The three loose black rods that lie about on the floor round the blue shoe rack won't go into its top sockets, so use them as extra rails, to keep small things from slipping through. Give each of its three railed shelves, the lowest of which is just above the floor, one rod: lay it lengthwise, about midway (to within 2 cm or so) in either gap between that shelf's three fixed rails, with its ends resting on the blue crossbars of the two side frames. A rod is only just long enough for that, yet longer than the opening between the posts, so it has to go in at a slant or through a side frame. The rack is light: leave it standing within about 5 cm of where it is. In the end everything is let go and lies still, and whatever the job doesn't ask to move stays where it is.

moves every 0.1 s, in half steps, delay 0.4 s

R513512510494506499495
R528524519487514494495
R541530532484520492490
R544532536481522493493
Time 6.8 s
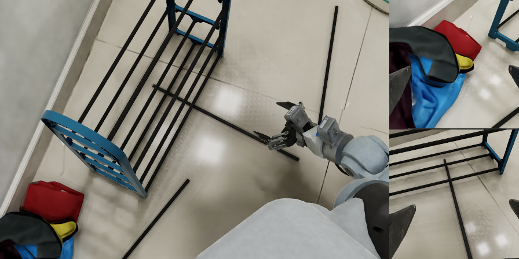C575 R545803342435558549562503578102e644714245 L413804247473559576594498534102e485720126

R544536539482524491489
R544536539482524491492
R544536536481522493489
R547534538481522493492
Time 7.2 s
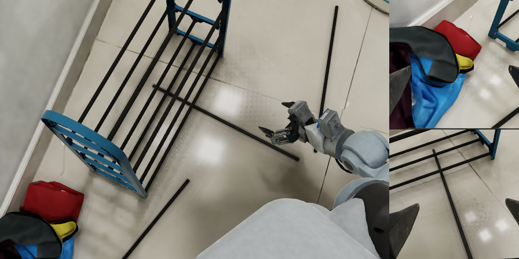C575 R551808346443566549570508571093e643716246 L413804247473559576594498534102e485720126

R547536538482524491489e497516540
R546536540482524491492e501510552
R545538534479520492489
R546540533479520492493
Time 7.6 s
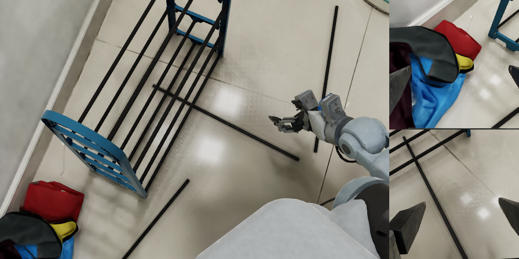C575 R560816352455577546581513556081e641721249 L413804247473559576594498534102e485720126

R547538538480522490489e491516553
R546536540482524491492e499502567
R546538535480522490489
R548542529478522489492
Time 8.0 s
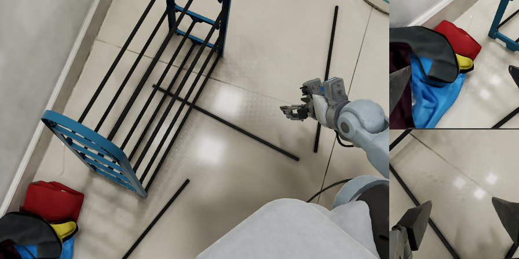C575 R569824359467586540590516540068e639725258 L413804247473559576594498534102e485720126

R549538535480522490489e501478590
R549540535480520490492e496476591
R554542535481520489489
R552540534480522490492
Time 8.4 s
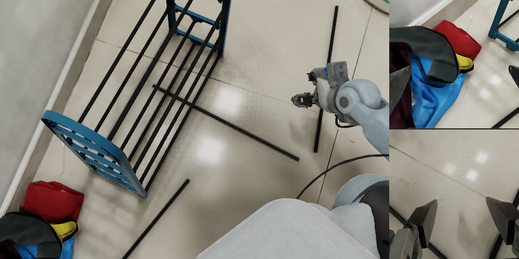C575 R578832366479593531597515521055e638726271 L413804247473559576594498534102e485720126

R548542532479522492491e476482589
R552542537481520489494e470480592
R539526521489512491500
R532524517493510493500
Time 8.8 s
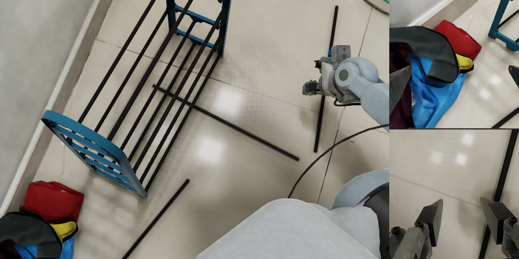C575 R587840372488597519599511504043e636724288 L413804247473559576594498534102e485720126

R528530515491510495500e475494545
R529530518491510495500e471490551
R524516515495506497500
R517512510497506498500
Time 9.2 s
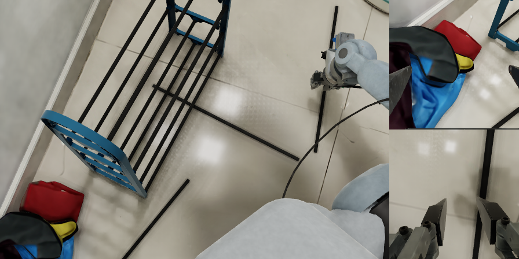C575 R594846378495599509599506491035e631721302 L413804247473559576594498534102e485720126

R514516508495506497500
R510518506495504497500e479494530
R512514507
R515510509498504499500
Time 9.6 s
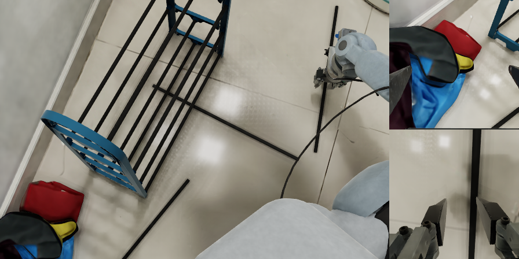C575 R599851380498600505599503485035e627720309 L413804247473559576594498534102e485720126

R513510506497504498500
R507512504497504498500
R507512504
R503506502
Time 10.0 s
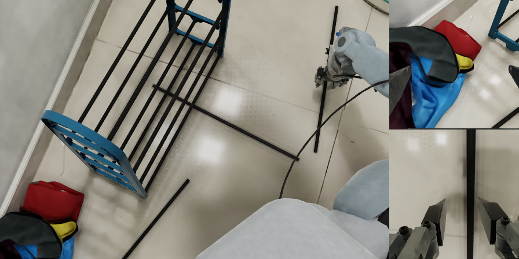C575 R601854382499600502598501482035e623720314 L413804247473559576594498534102e485720126

Re495492511
Re496492510
R503500502
hold
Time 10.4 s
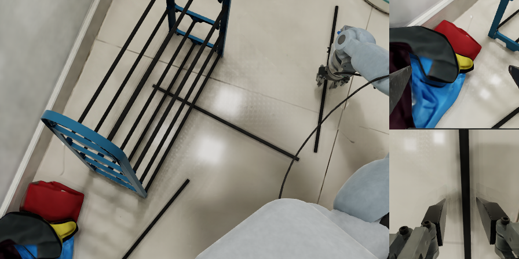C575 R602856383500600501598500480035e621720316 L413804247473559576594498534102e485720126

hold
hold
hold
R502504501
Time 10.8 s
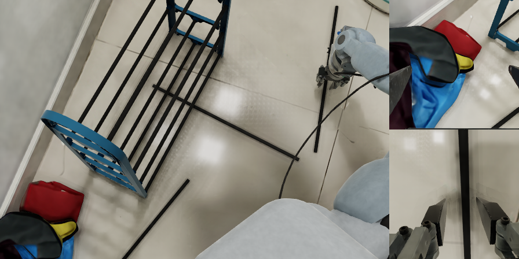C575 R602856382500600500598500480035e620719317 L413804247473559576594498534102e485720126

R504510500
R506514499
R504514498
R502514497e485496517
R502512497e486492519
R507510500
R506508501
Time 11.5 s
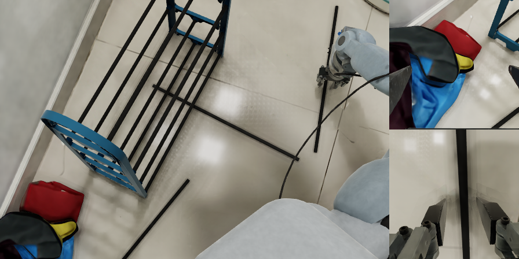C575 R603858383500600501598500480035e619720318 L413804247473559576594498534102e485720126

R501510498
R499512497
R500500500
R500500500
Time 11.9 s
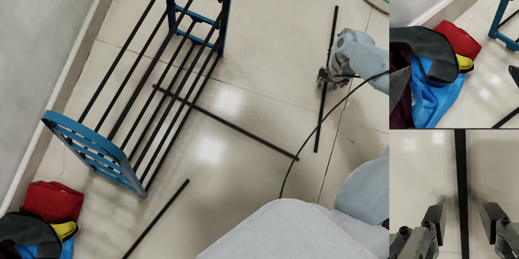C575 R603860383500600501598500480035e617720320 L413804247473559576594498534102e485720126

hold
hold
hold
R500498500500500500465
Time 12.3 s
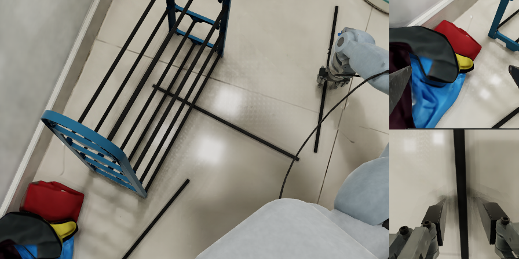C575 R603860384500600501598500480035e617720320 L413804247473559576594498534102e485720126

R500500500500500500465
R500500500500500500478
R500502500500500500492
R497478498503500511492e523464505
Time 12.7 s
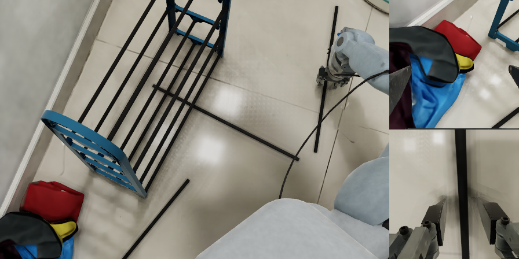C575 R603860384500600501598500480029e617720320 L413804247473559576594498534102e485720126

R493452496505500519492e546440502
R486448484504498517492
R455460466504498521492
R433476457502498520492
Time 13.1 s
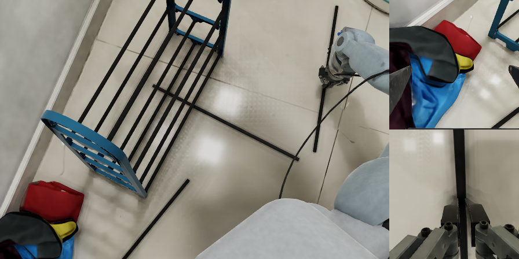C575 R602859383498600501598503480009e618718320 L413804247473559576594498534102e485720126

R441484459502500515492
R433490459502500515492
R439488458502500513492
R437486461503500514492
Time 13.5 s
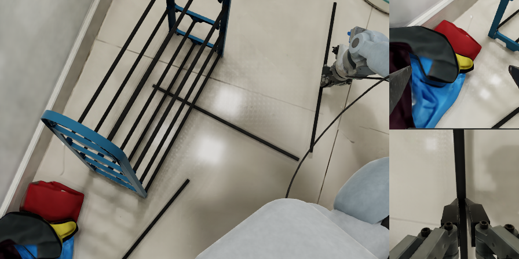C575 R597850380484599505596517480009e627708319 L413804247473559576594498534102e485720126

R437488461502498515492
R439488458501498514492
R441486462503500514492
R439486462503500514492
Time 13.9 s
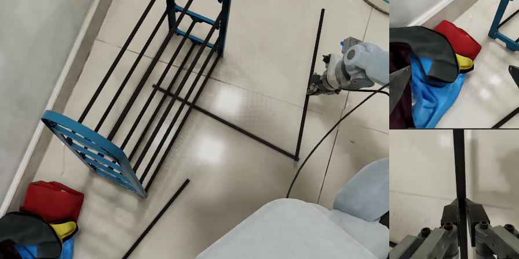C575 R585847373474596507594526479009e631704317 L413804247473559576594498534102e485720126

R438488460501500514492
R439486462502500515492
R442486464503500514492
R441486462502500513492
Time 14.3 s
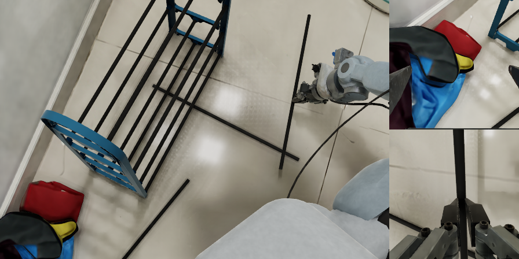C575 R573844366465593509591536480009e633701316 L413804247473559576594498534102e485720126

R440484461502500515492
R440480461502500515492
R442478460502500513492
R443470463502500513492
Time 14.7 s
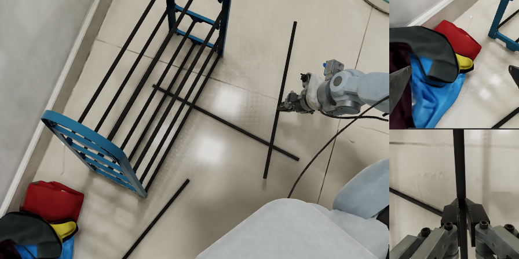C575 R561842359456589511587545481009e634701315 L413804247473559576594498534102e485720126

R445466464502500513492
R435454460504500517492
R423442453505502519492
R419436445503500518492
